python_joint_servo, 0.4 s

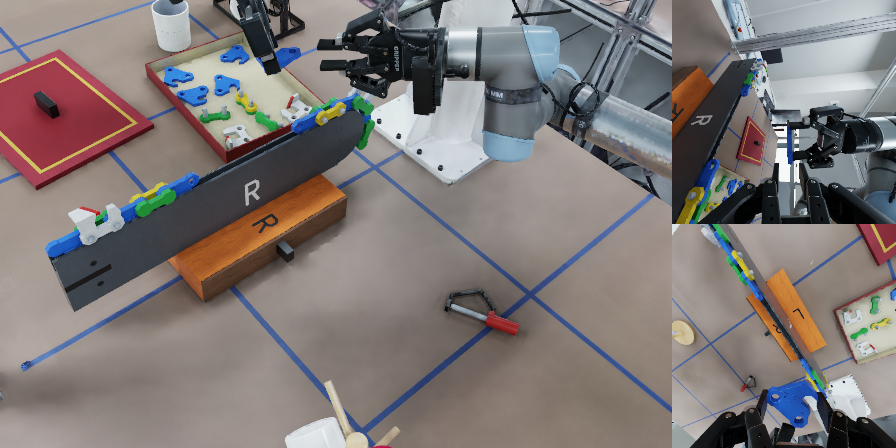R joints 46 -36 103 -116 139 91, 443 -30 345, -21 26 -94, -56 -82 -10, 68. L joints -13 -112 -111 -166 -61 -102, 378 20 350, 62 -76 -18, 8 -17 98, 30. Camera 936 621 904, -47 -46 -75, -75 66 7
right.servo_j([0.810, -0.628, 1.799, -2.025, 2.419, 1.593])
right.gripper.move(0.068)
left.servo_j([-0.227, -1.948, -1.944, -2.891, -1.068, -1.777])
left.gripper.move(0.030)

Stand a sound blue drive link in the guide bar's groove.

right.servo_j([0.810, -0.626, 1.796, -2.025, 2.419, 1.594])
right.gripper.move(0.028)
left.servo_j([-0.242, -1.965, -1.927, -2.896, -1.088, -1.774])
left.gripper.move(0.020)
